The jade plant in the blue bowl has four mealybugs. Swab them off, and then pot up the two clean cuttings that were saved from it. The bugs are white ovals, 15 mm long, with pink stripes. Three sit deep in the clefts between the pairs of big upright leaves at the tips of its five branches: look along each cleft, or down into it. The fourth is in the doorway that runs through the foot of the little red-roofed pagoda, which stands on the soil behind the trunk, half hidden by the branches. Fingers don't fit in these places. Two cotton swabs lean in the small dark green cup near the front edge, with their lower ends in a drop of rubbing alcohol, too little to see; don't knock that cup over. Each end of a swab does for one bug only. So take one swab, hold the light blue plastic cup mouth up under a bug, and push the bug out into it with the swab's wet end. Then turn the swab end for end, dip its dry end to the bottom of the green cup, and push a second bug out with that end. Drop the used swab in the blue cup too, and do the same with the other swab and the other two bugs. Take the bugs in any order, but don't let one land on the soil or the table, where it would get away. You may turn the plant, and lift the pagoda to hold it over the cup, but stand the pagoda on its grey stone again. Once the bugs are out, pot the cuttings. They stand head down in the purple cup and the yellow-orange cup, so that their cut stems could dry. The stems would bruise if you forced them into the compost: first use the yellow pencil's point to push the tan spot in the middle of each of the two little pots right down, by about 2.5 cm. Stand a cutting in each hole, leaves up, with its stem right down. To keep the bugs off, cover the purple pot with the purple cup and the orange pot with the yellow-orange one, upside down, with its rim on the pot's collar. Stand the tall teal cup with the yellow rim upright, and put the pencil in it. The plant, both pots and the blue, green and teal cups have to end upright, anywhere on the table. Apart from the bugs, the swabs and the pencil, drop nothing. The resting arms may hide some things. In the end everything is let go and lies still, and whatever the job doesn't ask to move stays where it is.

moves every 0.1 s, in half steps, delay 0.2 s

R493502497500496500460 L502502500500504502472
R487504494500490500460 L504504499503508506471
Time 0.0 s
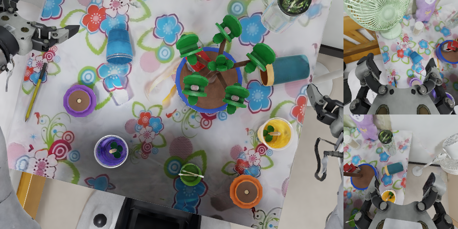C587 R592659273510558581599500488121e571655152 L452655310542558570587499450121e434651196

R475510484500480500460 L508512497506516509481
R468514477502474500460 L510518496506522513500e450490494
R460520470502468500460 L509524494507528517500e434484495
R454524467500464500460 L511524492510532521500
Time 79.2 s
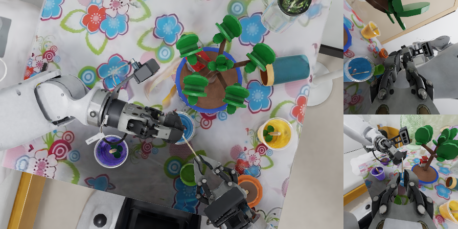C587 R520664238444512582583500556005e607633131 L514661249595496470486407465001e400620232

hold
hold
hold
R500502500498498500506
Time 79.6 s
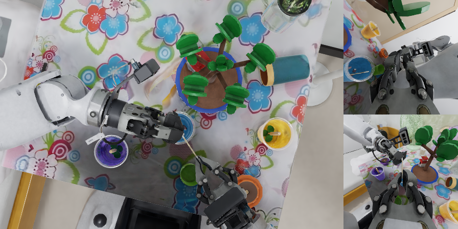C587 R520664238444512582583500556002e607633131 L514662249595496470486407465001e400620232

hold
hold
hold
hold
L500498500500500498514
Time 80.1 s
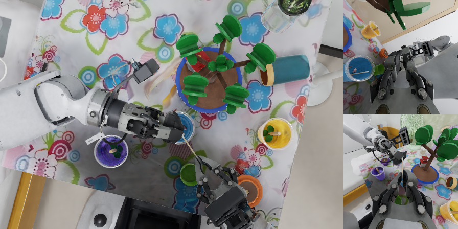C587 R520664238444512582582501557002e607633132 L513662249595496470486407465001e400620232

L500498500500500498514
L502500500500500500510
hold
hold
hold
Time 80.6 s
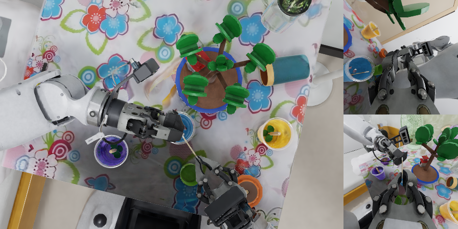C587 R520664238444513582582501557002e607633132 L513662249596496471486407465014e400620232

hold
L492500501
L482500503
L463500522496496503500
L450502539493494505500
R500502498496500501500 L448504553491490510500e479492483
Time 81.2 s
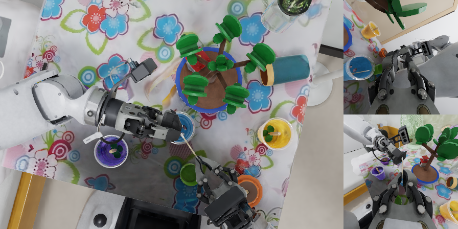C587 R520664238444513582582501557002e607633132 L510661250596496471486407467014e399619231

R499506496492498501500 L453502561492486512500e481496481
R499504496 L473498541495490505500
R501508494486496502500 L484502523496494503500
R500512490476492504500 L489502518494496503500
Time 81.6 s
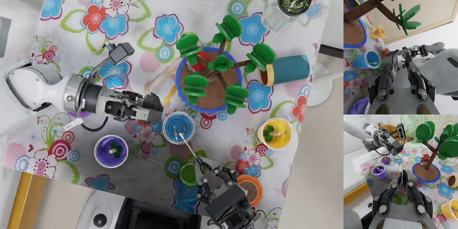C587 R520665238443515581582503557002e608632132 L502661261598500479494405471014e396617229

R500512490470490503500 L490502514
R502514487466488502500 L495500507e498508488
R502512487467486497500 Le500512486
R502512489468486493500
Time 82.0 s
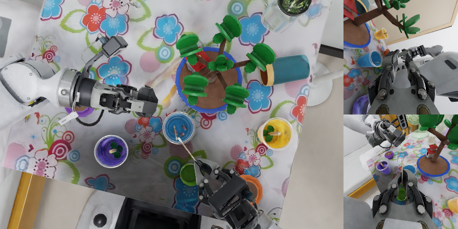C587 R520669235437531571577519560002e610630134 L501661263598501480495404473014e395617229

R503512491470486489500
R503510491469486487500
R501508494471488485500
R500506498475488482500 Le500512488
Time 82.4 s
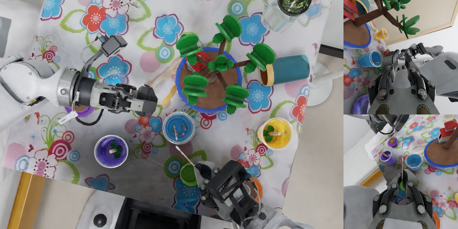C587 R520673232433552554573530562002e613631139 L501661263598501480495404473014e395618227

R497504496474490478500 Le500514486
R498504498476490476500
R493500497478490477500
R496504499478492475500
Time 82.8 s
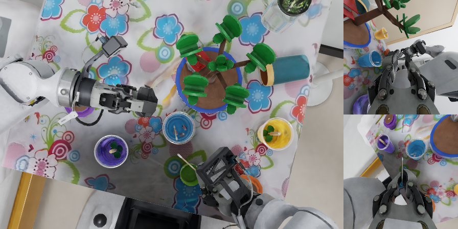C587 R521677229440572535573530561002e611636149 L501661263598501480495404473014e395620226

R496506499477492473500
R494506499477492473500
R494506499479494473500 Le502512487
R494506499479496471500e506472631 Le502514486
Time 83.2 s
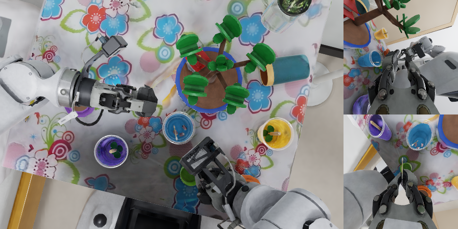C587 R521679227455587517575527560002e607640165 L501661263598501480495404473014e395620225

R493506497479496469500e532422667
R513510504483492462500
R515510508483492462500
R507508503482494465500e471400639
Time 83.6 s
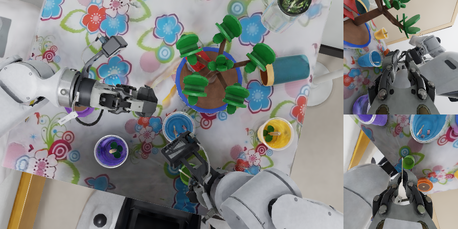C587 R520681225474596500579521558002e605633190 L501661263598501480495404473014e396621224

R505506505486494466500
R505506507489494469500 Le502512487
R502504502490496479500 Le502514486
R503504504493498485500e471458542
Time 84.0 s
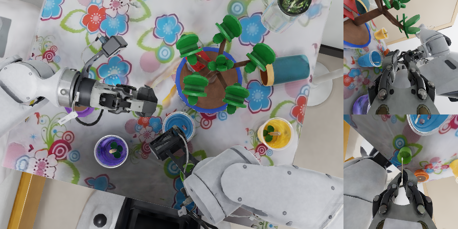C587 R521683224496599486580512559002e601617212 L501661263598501480496404473014e396622224

R500502502497498492500e484474523
R501500506
hold
hold
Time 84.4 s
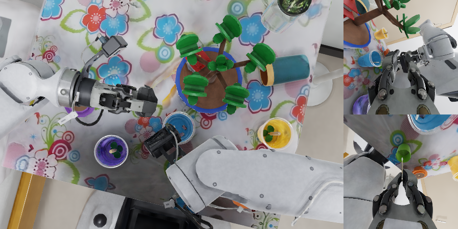C587 R521683224502599484580508559002e596612218 L501661263598501480495404473014e396623222

hold
R500506500
R498510500
R498522500
R496532501e490488512
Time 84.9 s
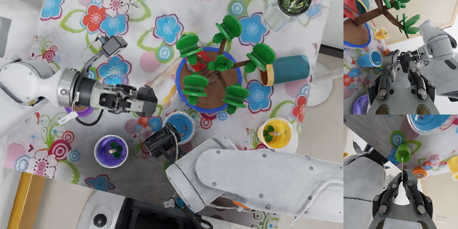C587 R521684224502599484580508559002e596611219 L501661263598501480495404473014e396623222

R496538499e488484514
R501534504
R500528502
R498524500
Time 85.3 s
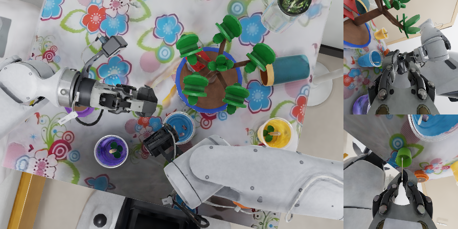C587 R520690224502599484580509559002e595610220 L501661263598501480495404473014e396623222

R498522500e490486512
R498518500e490482514
R503512504
R500512502
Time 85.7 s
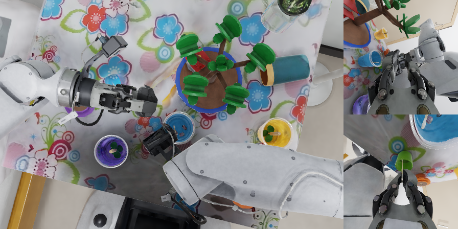C587 R520695224502599483580509559002e593611221 L501661263598501480495404473014e396623222

R500514500
R500512500e493492507
R500508500e493488509
R500506502
